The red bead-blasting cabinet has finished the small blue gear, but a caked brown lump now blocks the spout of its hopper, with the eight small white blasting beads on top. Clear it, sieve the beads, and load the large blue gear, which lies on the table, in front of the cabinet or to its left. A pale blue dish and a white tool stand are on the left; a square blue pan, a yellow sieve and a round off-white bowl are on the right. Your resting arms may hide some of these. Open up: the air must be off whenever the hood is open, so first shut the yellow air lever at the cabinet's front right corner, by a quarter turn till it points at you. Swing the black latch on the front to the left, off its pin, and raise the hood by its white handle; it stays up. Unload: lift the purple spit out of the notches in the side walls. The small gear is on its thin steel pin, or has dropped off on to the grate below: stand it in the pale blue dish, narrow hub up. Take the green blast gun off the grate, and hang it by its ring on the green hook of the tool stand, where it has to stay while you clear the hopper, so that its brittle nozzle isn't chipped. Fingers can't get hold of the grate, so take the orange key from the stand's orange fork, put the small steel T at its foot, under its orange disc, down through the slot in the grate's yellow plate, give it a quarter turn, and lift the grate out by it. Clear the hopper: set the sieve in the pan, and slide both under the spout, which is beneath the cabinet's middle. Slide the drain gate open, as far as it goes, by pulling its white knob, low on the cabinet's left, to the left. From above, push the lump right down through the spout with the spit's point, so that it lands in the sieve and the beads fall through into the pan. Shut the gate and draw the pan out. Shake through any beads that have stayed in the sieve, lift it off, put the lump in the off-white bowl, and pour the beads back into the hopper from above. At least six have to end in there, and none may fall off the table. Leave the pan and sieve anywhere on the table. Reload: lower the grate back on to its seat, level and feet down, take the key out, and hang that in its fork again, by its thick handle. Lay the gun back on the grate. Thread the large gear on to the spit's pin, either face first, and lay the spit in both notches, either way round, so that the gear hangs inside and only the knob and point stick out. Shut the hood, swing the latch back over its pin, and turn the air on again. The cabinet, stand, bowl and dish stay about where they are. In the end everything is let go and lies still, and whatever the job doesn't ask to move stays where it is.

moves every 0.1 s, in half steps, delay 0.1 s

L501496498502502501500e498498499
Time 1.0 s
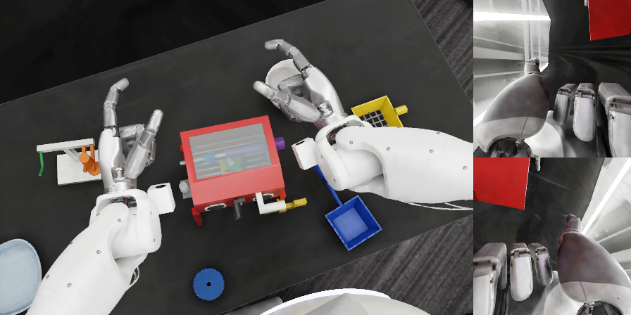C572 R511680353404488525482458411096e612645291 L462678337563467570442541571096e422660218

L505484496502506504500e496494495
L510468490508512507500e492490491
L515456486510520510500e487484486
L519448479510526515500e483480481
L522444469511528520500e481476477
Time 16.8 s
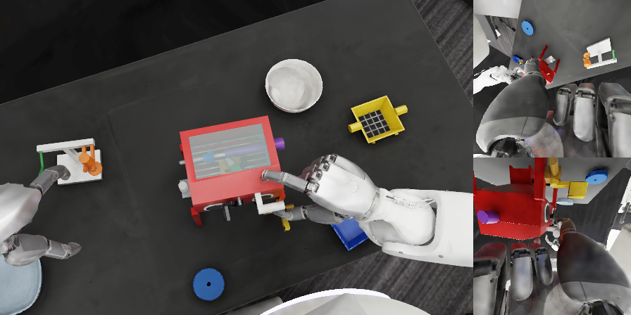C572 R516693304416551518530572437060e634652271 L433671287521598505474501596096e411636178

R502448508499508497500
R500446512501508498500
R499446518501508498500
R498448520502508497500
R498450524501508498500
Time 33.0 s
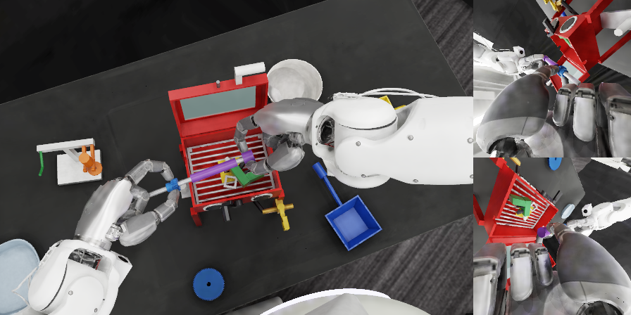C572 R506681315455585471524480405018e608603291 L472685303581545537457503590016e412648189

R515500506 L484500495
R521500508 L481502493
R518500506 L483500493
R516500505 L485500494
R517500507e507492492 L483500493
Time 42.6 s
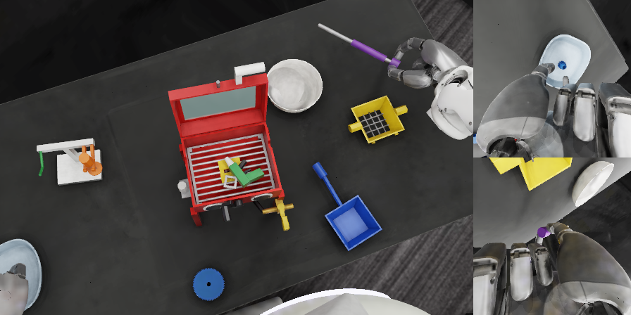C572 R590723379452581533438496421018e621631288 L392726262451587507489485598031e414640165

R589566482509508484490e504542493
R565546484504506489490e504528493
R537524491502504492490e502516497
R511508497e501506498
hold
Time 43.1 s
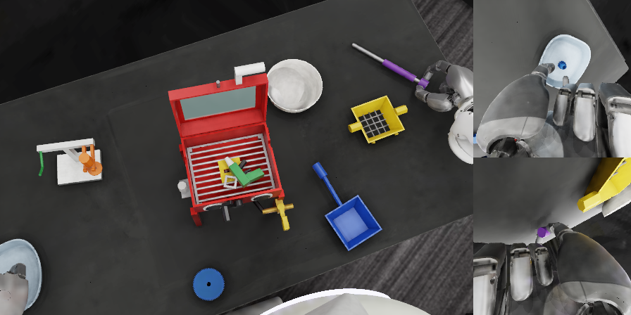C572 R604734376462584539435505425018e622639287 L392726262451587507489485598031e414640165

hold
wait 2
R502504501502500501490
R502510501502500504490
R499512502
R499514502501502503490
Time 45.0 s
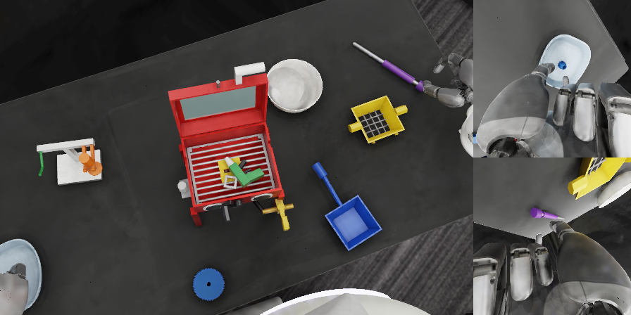C572 R606725375460582541433505426030e627632284 L392726262451587507489485598031e414639165

hold
hold
L539472513500492484522
L576446528500486468522
L583438532499486465510
L583438532498484467500
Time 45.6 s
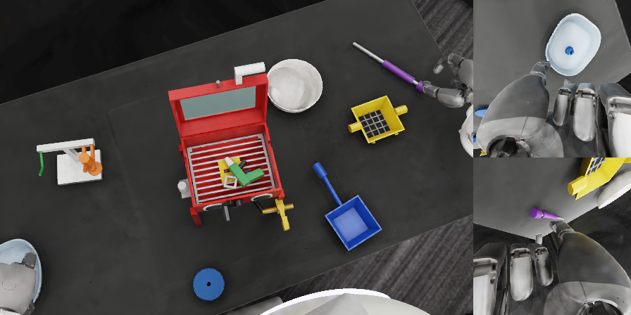C572 R606725375460582541433505426030e627632284 L405717267468595503478489597052e414639165

L585438533500484468500
L585438533500484468500
L585438533500484468500
L585438533500486468500
L546466517499492481500
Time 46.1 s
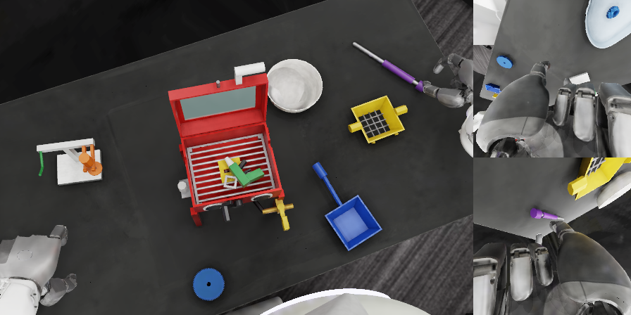C572 R606725375460582541433505425030e627632284 L429700275500600500462500592052e413639169

L507494504
hold
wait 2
L509500505501500498500e500500504
L529496521504504493500e496502519
L556492539506508485500e492502537
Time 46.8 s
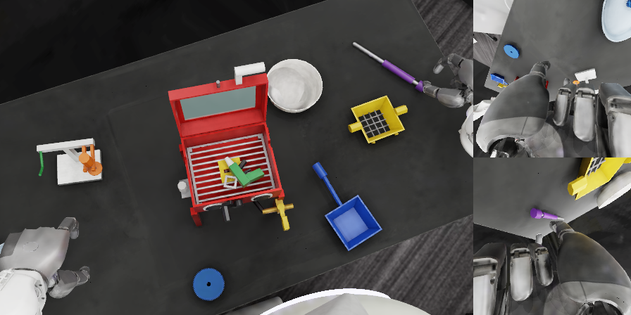C572 R606725375460582541434505425030e627632284 L433699278504600501462500592052e412639175

L582490554506510478500e490502557
L604482564508510474500e491498576
L621476567507512472500e496490588
L632472567504512470500e501480602
L637472563500510472500e511470610
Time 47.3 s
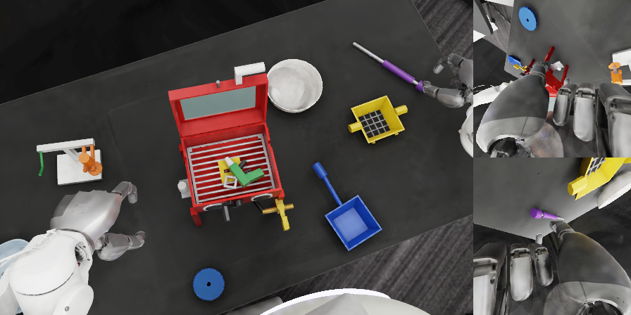C572 R606725375460582541434505425030e627632284 L463694294530595505472504596052e412636194

L635472555497510477500e520460613
L633476546493506480500e532448613
L620482539492502486500e544436608
L603488534490498494500e556428599
L587496529488492500500e566424589
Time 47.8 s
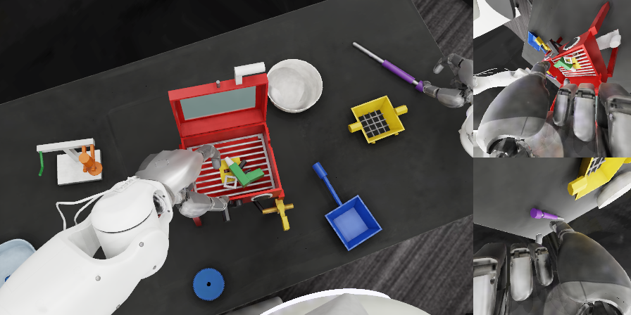C572 R606725375460582541434505425030e627632284 L496689307546589497475516596052e421622222

L566502526493488505500e574424575
L547506527494486510500e578426561
L528506528495484513500e580432549
L515504527499482513500e576438537
L505502524501482514500e570448527
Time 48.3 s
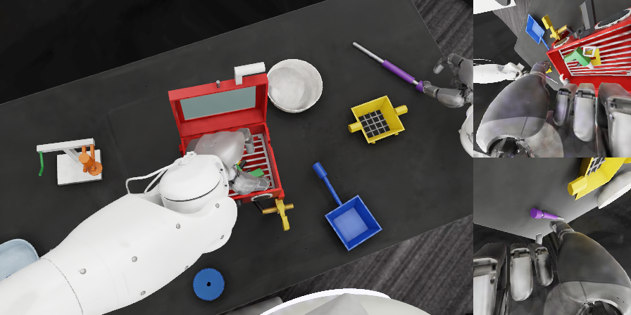C572 R606725375460582541434505425030e627632284 L507690314539592498459519589052e440604238

L498502520502486513500e559460518
L495500516501490510500e542472511
L497498510501494505500e525486505
L500498504e508494502
hold
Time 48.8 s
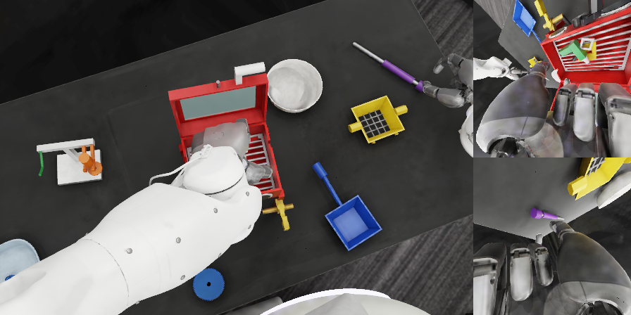C572 R606725375460582541434505425030e627632284 L506690317532595502451514586052e451597242

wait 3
L500520500e507506508
L500552500e518518522
L501556498e519520523
L501528498e510510510
L502506501
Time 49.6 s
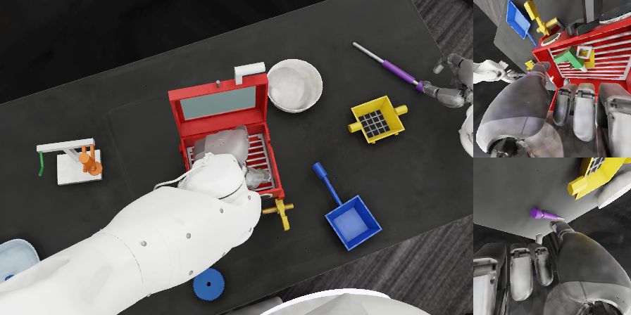C572 R606725375460582541434505425030e627632284 L506699317531595502450514586052e453599245

hold
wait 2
L501502498
L499506497
L499508497
L498506499500498500500e521488503
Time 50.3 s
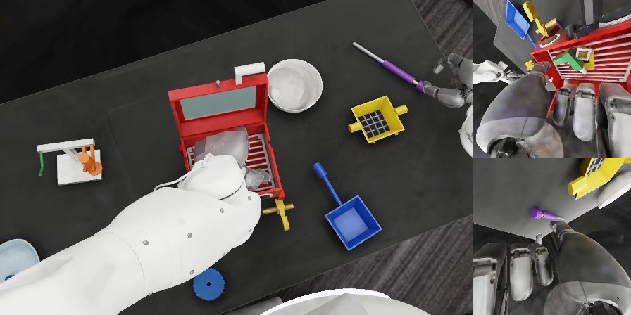C572 R606725375460582541434505425030e627632284 L506700317532595502450514586052e454600245

L498506499e524486502
hold
L498504499
L500506500
L500508500
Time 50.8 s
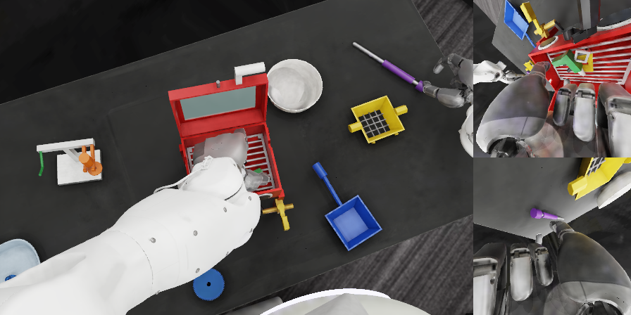C572 R606725375460582541434505425030e627632284 L505701317532595503450515585052e457599246

L500508500
L500506500e512496503
L500506500e512496503
L500506500
L500508500
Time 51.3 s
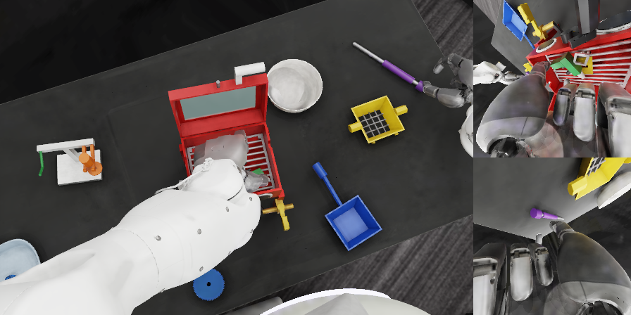C572 R606725375460582541434505425030e627632284 L505703317532595503450515585052e458599247

L500506500
L500506500
L500506500
L500506500
L500508500
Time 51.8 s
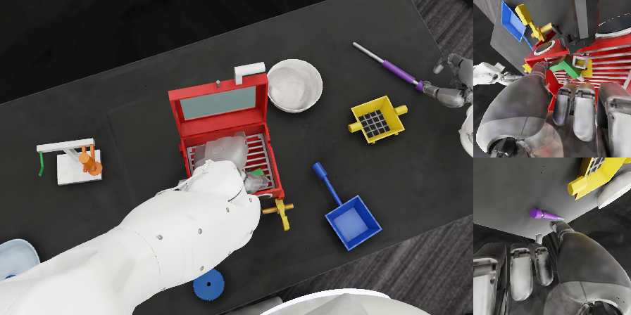C572 R606725375460582541434505425030e627632284 L505705317532595503450515585052e459600248

L500508500
L500506500
L500502500500500500489
L500502500500500500489
L499502497499500502485
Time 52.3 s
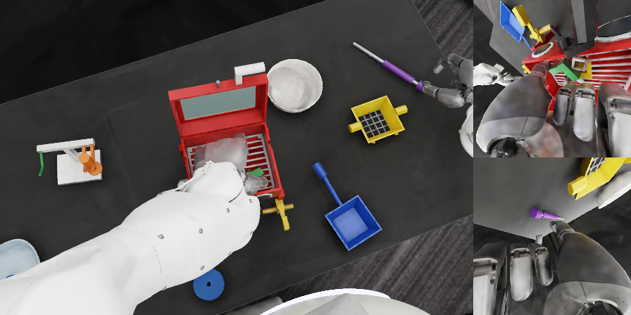C572 R606725375460582541434505425030e627632284 L505706317532595503450515585043e459601248

L499502497500500500489
L498502496500500500487
L499500497500500500491
hold
hold
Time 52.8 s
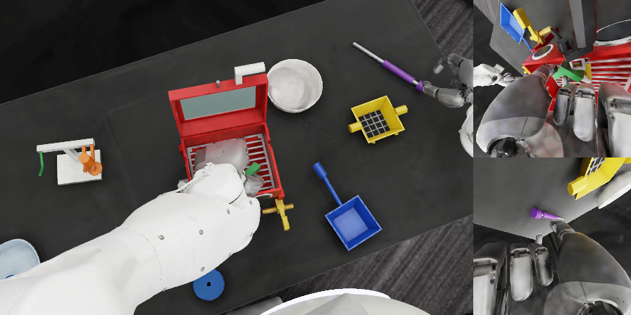C572 R606725375460582541434505425030e627632284 L505707316532595502450515585021e459601248

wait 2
L503502502504492498500
L507502504508484493500
L507504504507482492500
L507504504507480492500
L506504501505488496479
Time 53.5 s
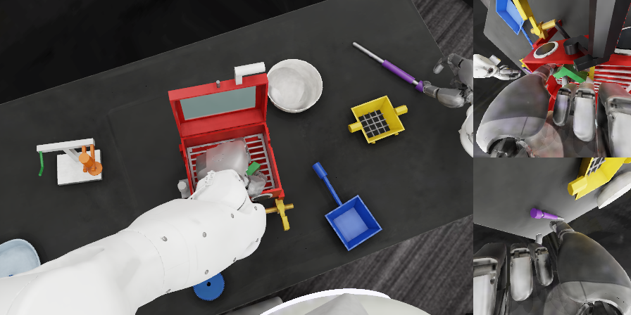C572 R606725375460582541434505425030e627632284 L507707317536593513439512578021e459603249

L503502499501498498479
L500500500500500500490
L500500500500500500490e507494500
L501502498500500500490
L501472498
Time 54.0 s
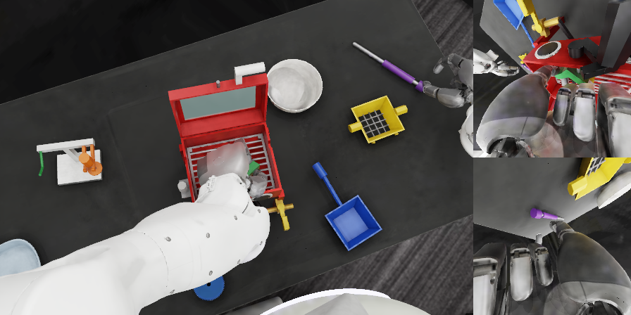C572 R606725375460582541434505425030e627632284 L507707317536592514438512578012e459601248

L500442500
L496432502
L497434501
L499462502e513466482
L500492500e516484496
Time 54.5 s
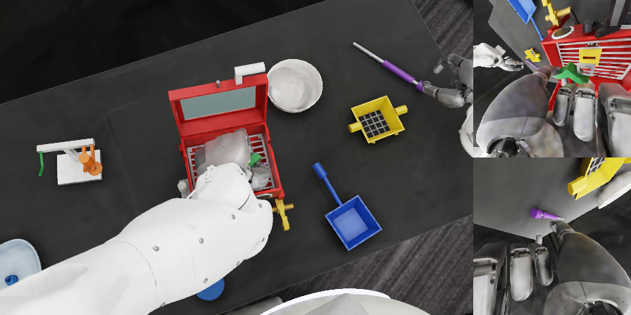C572 R606725375460582541434505425030e627632284 L507693317536592514438512578012e458594244

hold
hold
hold
L492498502501502503490e502496497
L475492507507510508490e502488492
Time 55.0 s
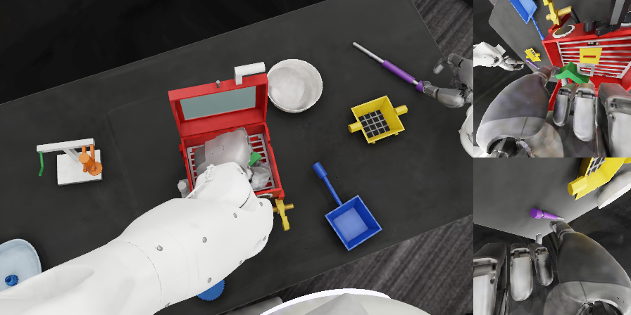C572 R606725375460582541434505425030e627632284 L507693317535593514439512578012e459591242

L454486508515518518490e503476483
L434478506519526527490e505468475
L419472500520534533490e506460466
L409468489518538536490e507456460
L404466475513540537490e508454454
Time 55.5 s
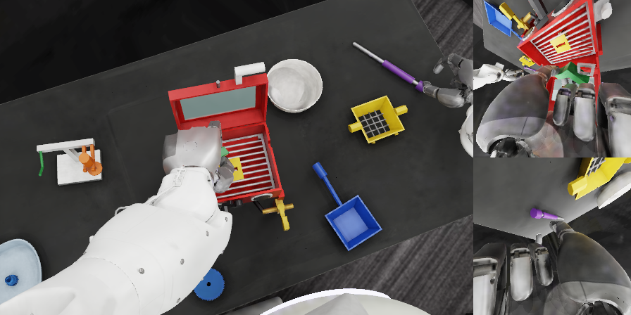C572 R606725375460582541434505425030e627632284 L488687317515596523464484592012e461583235

L399466458509540537490e508454449
L401470443503540539490e510456446
L405474432498538536490e510460446
L414478425492532530490e511466449
L424482424488526525490e512470451
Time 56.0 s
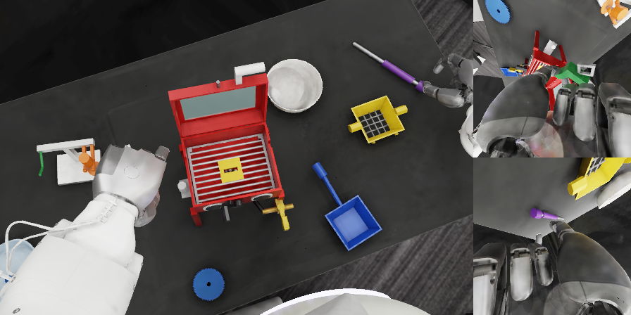C572 R606725375460582541434505425030e627632284 L461680301490597522507479598012e463573222

L439486430488522521490e510478459
L456490445492516514490e506484469
L475492467496508507490e504490481
L491496488e502496492
hold
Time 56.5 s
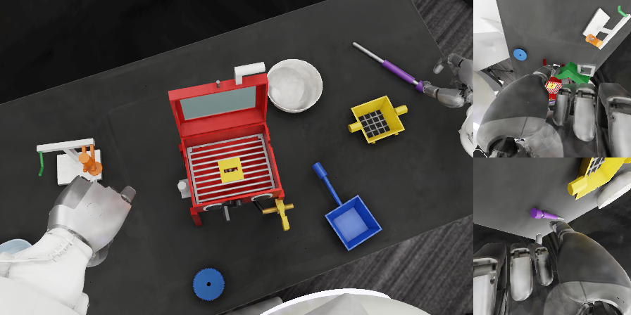C572 R606725375460582541434505425030e627632284 L451677289481597517521487597012e464568215

hold
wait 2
L498502503e498502503
L492506514501506503490e489508512
L484514528503512506490e476516521
L478522538507516508490e467526529
